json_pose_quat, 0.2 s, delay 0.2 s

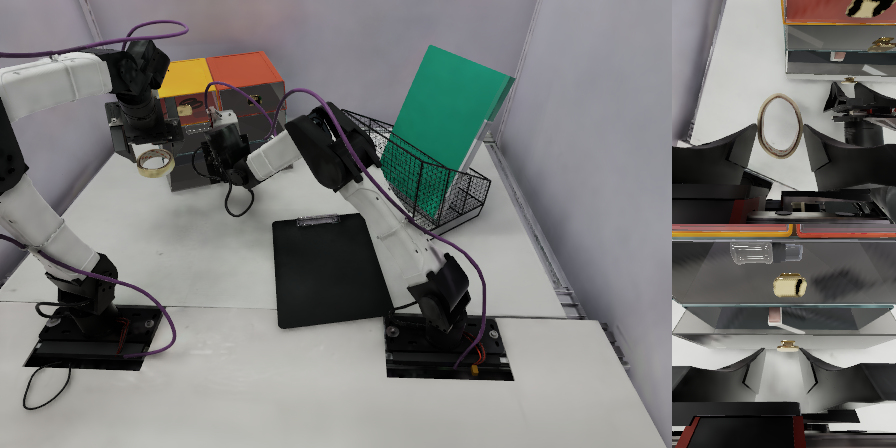R 446 169 59, 87 36 -32, 39 -92 1, 54. L 319 282 177, 56 29 -78, 41 -91 -4, 73. Camera -437 -137 637, 76 3 -65, 4 -100 0
{"right": {"position": [0.446, 0.169, 0.059], "rotation": [0.113, -0.796, -0.162, -0.573], "gripper": 0.054}, "left": {"position": [0.319, 0.282, 0.177], "rotation": [0.090, -0.924, -0.191, -0.320], "gripper": 0.073}}

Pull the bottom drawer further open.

{"right": {"position": [0.455, 0.167, 0.049], "rotation": [0.109, -0.804, -0.169, -0.559], "gripper": 0.050}, "left": {"position": [0.319, 0.283, 0.177], "rotation": [0.091, -0.924, -0.191, -0.320], "gripper": 0.032}}
